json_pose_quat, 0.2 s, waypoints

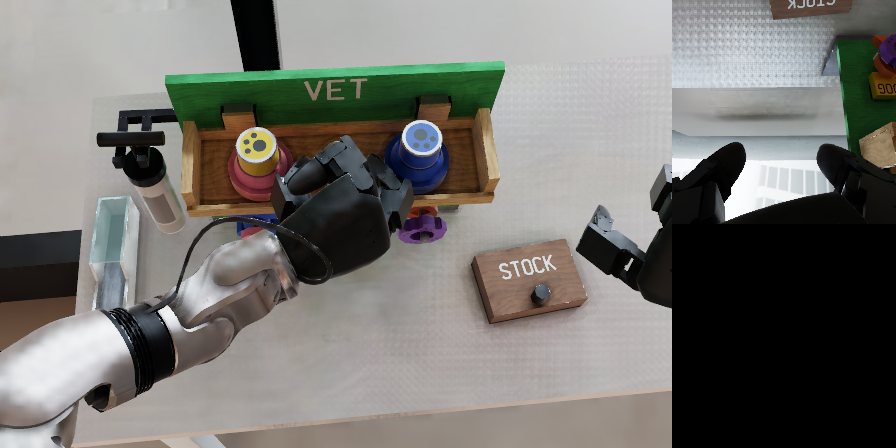R 297 -228 232, 79 -1 -61, 1 100 0, 54, tips -14 50 130, -16 114 128, -47 42 59. L 375 20 219, 95 -4 -32, -5 -100 0, 50, tips 10 54 126, 10 112 133, 45 42 55. Camera 51 56 776, 43 -4 -90, -10 -100 0
{"right": {"position": [0.297, -0.228, 0.232], "rotation": [0.439, 0.007, 0.898, -0.001], "gripper": 0.054, "thumb": [-0.014, 0.050, 0.130], "index": [-0.016, 0.114, 0.128], "middle": [-0.047, 0.042, 0.059]}, "left": {"position": [0.375, 0.020, 0.219], "rotation": [0.012, 0.813, -0.020, 0.582], "gripper": 0.050, "thumb": [0.010, 0.054, 0.126], "index": [0.010, 0.112, 0.133], "middle": [0.045, 0.042, 0.055]}}

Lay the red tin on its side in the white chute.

{"right": {"gripper": 0.060, "index": [-0.016, 0.113, 0.128]}, "left": {"position": [0.381, 0.021, 0.216], "rotation": [0.012, 0.815, -0.019, 0.578], "gripper": 0.014, "thumb": [0.009, 0.057, 0.126], "index": [0.010, 0.110, 0.133]}}
